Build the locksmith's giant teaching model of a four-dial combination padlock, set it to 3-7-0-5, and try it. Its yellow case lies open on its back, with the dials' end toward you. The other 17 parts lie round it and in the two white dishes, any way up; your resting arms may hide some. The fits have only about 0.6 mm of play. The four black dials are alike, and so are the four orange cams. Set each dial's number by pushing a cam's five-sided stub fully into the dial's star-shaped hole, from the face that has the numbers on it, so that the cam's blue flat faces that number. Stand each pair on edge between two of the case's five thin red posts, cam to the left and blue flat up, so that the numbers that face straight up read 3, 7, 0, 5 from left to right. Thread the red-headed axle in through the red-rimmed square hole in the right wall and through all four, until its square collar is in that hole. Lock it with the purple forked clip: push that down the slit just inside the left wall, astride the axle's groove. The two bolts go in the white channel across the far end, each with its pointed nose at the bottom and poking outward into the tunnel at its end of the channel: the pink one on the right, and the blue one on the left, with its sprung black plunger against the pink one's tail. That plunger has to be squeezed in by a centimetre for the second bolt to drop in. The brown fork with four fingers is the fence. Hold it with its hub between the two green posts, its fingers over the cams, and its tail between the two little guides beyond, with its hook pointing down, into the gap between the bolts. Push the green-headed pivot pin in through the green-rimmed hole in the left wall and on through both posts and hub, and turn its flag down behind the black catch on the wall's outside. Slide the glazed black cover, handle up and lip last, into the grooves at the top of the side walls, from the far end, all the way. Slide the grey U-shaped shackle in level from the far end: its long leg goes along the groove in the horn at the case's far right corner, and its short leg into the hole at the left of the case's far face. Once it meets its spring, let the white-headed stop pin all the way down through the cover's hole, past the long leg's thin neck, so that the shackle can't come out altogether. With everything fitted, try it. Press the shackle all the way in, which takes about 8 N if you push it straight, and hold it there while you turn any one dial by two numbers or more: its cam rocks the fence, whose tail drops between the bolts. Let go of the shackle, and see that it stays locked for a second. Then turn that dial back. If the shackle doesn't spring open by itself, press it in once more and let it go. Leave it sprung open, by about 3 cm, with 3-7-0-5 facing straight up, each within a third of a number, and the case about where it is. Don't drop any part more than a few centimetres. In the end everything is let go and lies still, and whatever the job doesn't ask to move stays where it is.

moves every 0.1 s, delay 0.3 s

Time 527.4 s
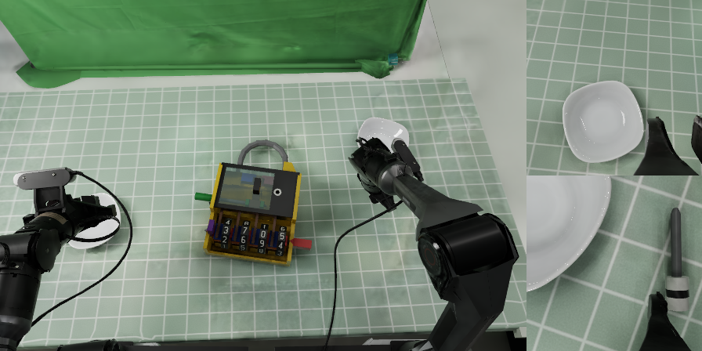C564 R571710345538592509537494407035 L416670319492577563599503510026

R502509498
R502510498
R501508498
R501506498
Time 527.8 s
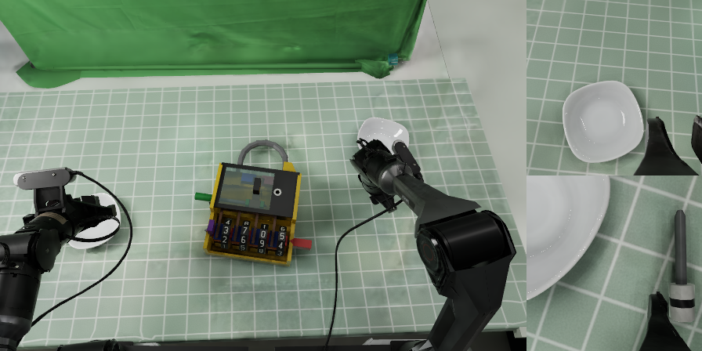C564 R572712345538592508537493407035 L416670319492577563599503510026

R500504498
R500504498
R500503498
R500503498
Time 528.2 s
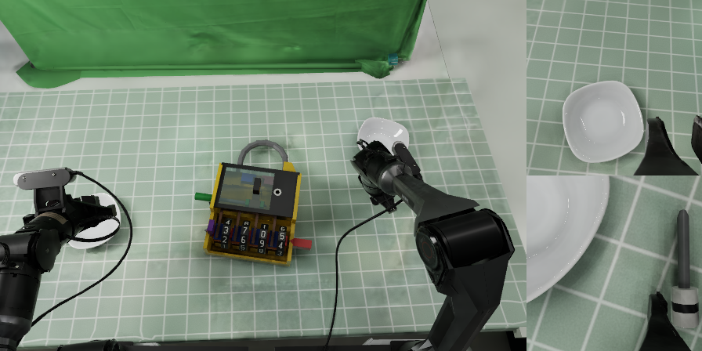C564 R572713345538592508537493407035 L416670319492577563599503510026

R500503498500499500465
R500502498500499500465
R500501499500499500479
R499500499500500500484
R499500499500500500485
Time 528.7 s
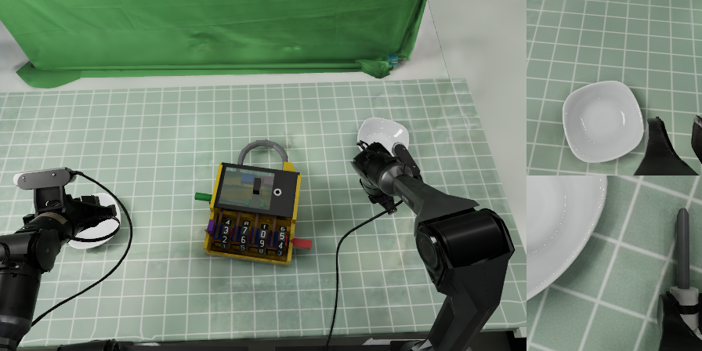C564 R572714345538592509538493408016 L416670319492577563599503510026

R500500499500500500485
hold
hold
hold
hold
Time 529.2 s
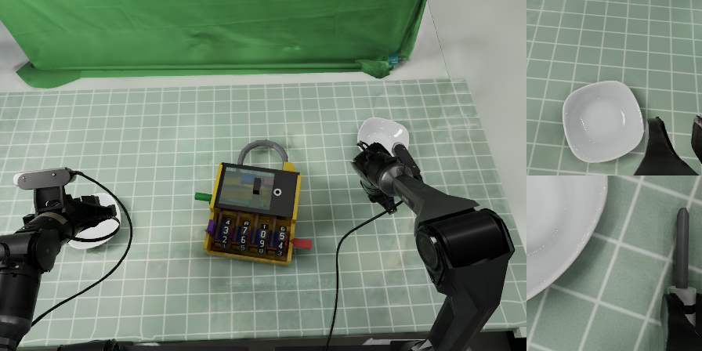C564 R572714345538592509538493408016 L416670319492577563599503510026

R499491499
R498481499500500501490
R491467502502501505490
R483455507505502510490
R472451511507503516490
R465451513508504521490
R459457509506503524490
